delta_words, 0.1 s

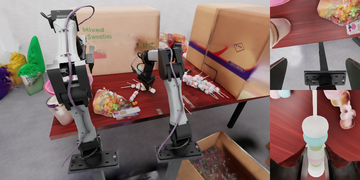R 90 576 840, -14 97 19, 64 -5 77, 21. L -251 328 623, -5 89 46, 99 1 10, 87. Camera 637, 0 58 82, 100 0 0

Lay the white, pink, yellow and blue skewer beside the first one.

R left 3 up 11 away 3 tipaway 2 tipleft 1 close 2 L right 0
